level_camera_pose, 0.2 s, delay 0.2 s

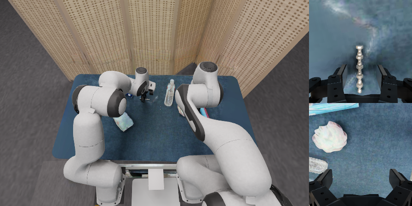R 212 803 431, 1 100 2, 6 2 -100, 85. L -80 1098 652, 0 100 -2, -15 -2 -99, 44. Camera 1121, 0 87 49, 100 0 0
R553701358501600502506502400085 L480774413500600498485498401044

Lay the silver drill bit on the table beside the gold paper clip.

L480775414500600499485499401044
